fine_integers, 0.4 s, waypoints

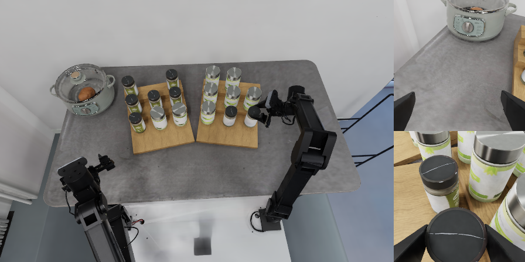R 423 -273 132, 33 73 -59, 91 -42 -1, 55. L 185 385 226, 76 40 -51, 47 -88 1, 85. Camera -97 15 976, 46 -3 -89, -6 -100 0
42317,-27266,13228,-20536,-13024,-10305,5523,18516,38475,22591,-24716,-6220,-14135,8520

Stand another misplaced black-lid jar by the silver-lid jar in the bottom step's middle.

42308,-27256,13902,-20548,-13035,-10440,1422,17472,38590,23203,-24910,-5515,-14378,8478
